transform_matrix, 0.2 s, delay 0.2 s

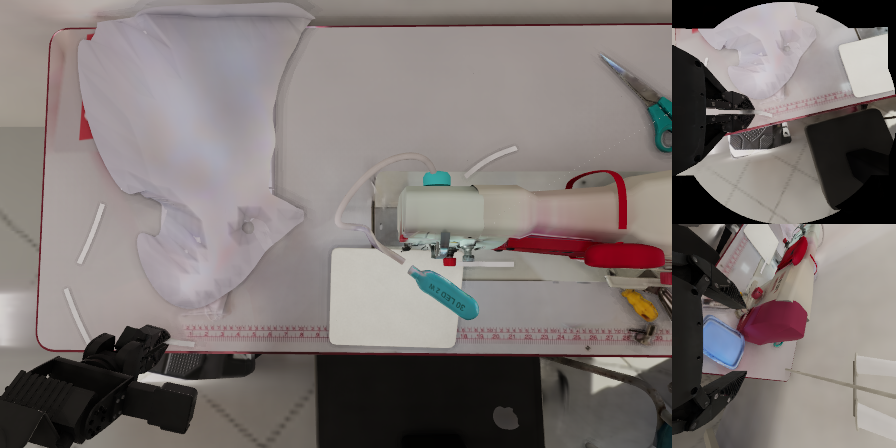R 262 -441 204, 74 32 -59, 38 -92 -2, 108. L 183 481 66, 13 -8 -99, -96 22 -15, 9. Camera 301 194 850, 7 3 -100, 1 -100 -3
right matrix: 0.557 0.380 0.739 0.262 0.209 -0.925 0.317 -0.441 0.804 -0.022 -0.595 0.204; gripper: 0.108
left matrix: -0.234 -0.963 0.134 0.183 -0.971 0.224 -0.082 0.481 0.049 -0.150 -0.987 0.066; gripper: 0.009

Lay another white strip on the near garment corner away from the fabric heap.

left matrix: -0.147 -0.978 0.149 0.186 -0.987 0.134 -0.094 0.459 0.072 -0.160 -0.984 0.072; gripper: 0.000
